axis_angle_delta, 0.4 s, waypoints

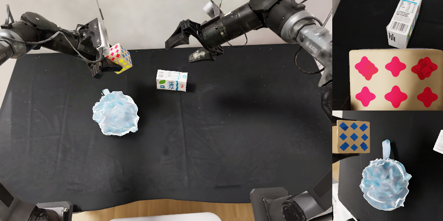R 398 -59 239, 11 75 -65, 15 -66 -74, 98. L 431 135 174, 18 -68 -71, -97 -22 -3, 56. Camera -6 3 684, 45 -2 -89, -5 -100 0

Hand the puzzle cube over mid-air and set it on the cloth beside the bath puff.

right position: -1.5 -3.2 0.1; rotation: -0.97 -0.23 -0.11 5.1; gripper: 9.9
left position: 0.5 5.7 -2.1; rotation: 0.95 0.27 -0.13 9.4; gripper: 1.5
